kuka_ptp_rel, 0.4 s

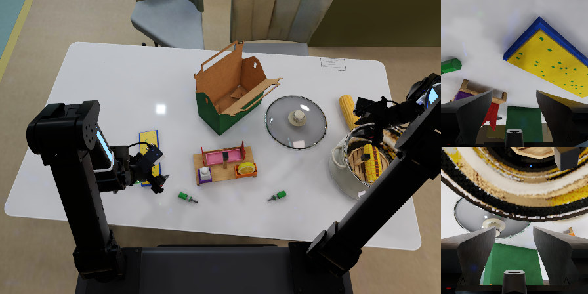R joints -37 132 103 -64 -25 -105, 367 -450 170, 15 41 -90, -90 44 5, 46. L joints 5 132 30 36 33 44, 291 189 55, 36 -47 -80, 73 68 -6, 64. Camera -3 -4 912, 40 -2 -92, -4 -100 0

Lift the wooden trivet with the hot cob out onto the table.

R: PTP_REL {A1 -8.04, A2 3.26, A3 1.24, A4 -5.34, A5 1.70, A6 -21.11}
R: GRIP(42.7)
L: PTP_REL {A1 -0.34, A2 2.36, A3 8.70, A4 -24.24, A5 7.99, A6 32.05}
L: GRIP(51.5)
